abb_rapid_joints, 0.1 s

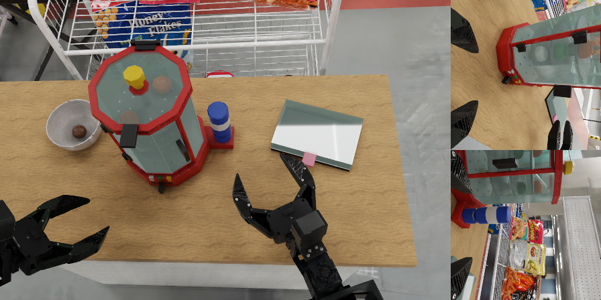R joints 15 -35 15 -101 -27 -16 7, 482 -199 111, 91 42 -4, 42 -91 -1, 90. L joints 18 49 -10 -134 33 34 -12, 384 111 87, 56 -63 -54, -74 -67 0, 71. Camera 151 -204 851, 43 8 -90, 1 -100 -9
T_ROB_R: MoveAbsJ [15.5,-34.6,14.7,-101.3,-27.4,-15.6,7.4], vmax, fine, tool0;
T_ROB_R: g_MoveTo 90.2;
T_ROB_L: MoveAbsJ [17.6,48.7,-10.1,-134.1,33.2,33.9,-12.4], vmax, fine, tool0;
T_ROB_L: g_MoveTo 71.2;

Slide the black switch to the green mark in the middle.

T_ROB_L: MoveAbsJ [22.4,49.7,-5.0,-136.4,33.5,33.7,-13.7], vmax, fine, tool0;
T_ROB_L: g_MoveTo 90.1;
